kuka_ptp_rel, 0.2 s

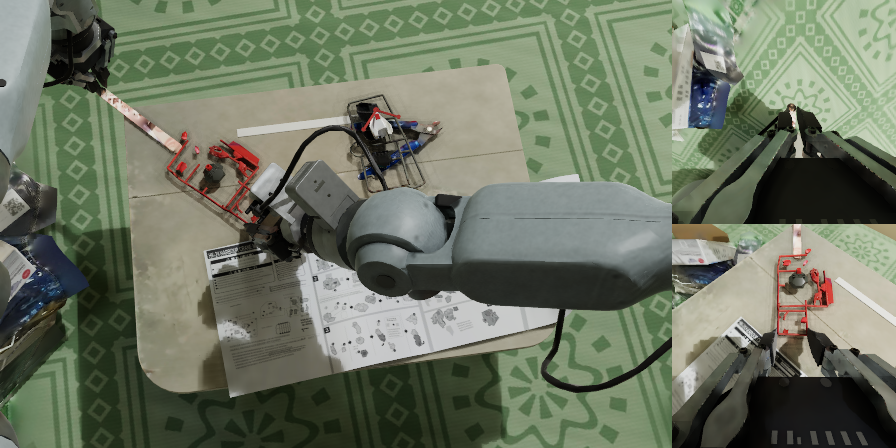R joints 6 65 -75 92 84 -21 25, 477 103 13, 40 50 -77, 76 -65 -3, 38. L joints -10 -72 42 -24 -147 34 -69, 666 300 14, 3 3 -100, 74 -67 0, 9. Camera 131 33 996, 31 -2 -95, -8 -100 0

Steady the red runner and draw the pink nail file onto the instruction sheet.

R: PTP_REL {A1 -0.02, A2 -0.05, A3 -0.05, A4 -0.01, A5 0.01, A6 0.00, A7 -0.14}
R: GRIP(24.2)
L: PTP_REL {A1 0.91, A2 4.83, A3 -0.75, A4 -9.03, A5 -1.49, A6 -3.14, A7 -3.71}
L: GRIP(0.0)
